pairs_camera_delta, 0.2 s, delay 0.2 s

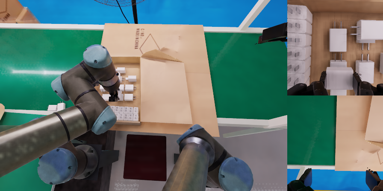R 376 -158 398, 5 -16 99, -100 -3 5, 87. L -134 -8 707, 3 35 94, 1 -94 35, 44. Camera 750, -2 -36 -93

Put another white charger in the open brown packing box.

R: grip=+1 | L: position x=+0 y=+2 z=+6 rotation rx=+0.0 ry=+0.0 rz=+0.1 grip=+13
